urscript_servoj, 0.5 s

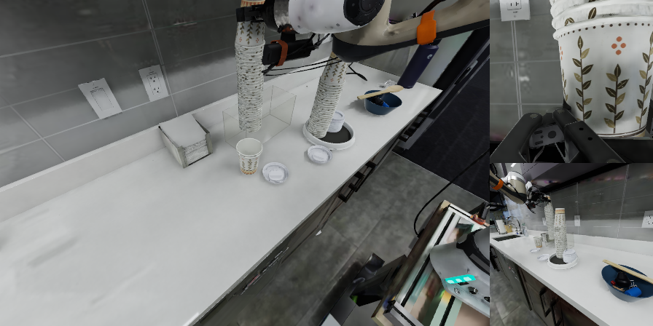R joints 6 9 10 -98 -99 155 106, 773 171 456, 96 -17 -22, 18 98 4, 63. Camera 271 601 579, 52 -43 -74, -63 -77 0
servoj([0.0979, 0.1537, 0.1773, -1.7029, -1.7325, 2.7045, 1.8526])
rq_move(72)

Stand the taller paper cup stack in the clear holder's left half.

servoj([0.0927, 0.2504, 0.1752, -1.7092, -1.8633, 2.7057, 2.0209])
rq_move(187)
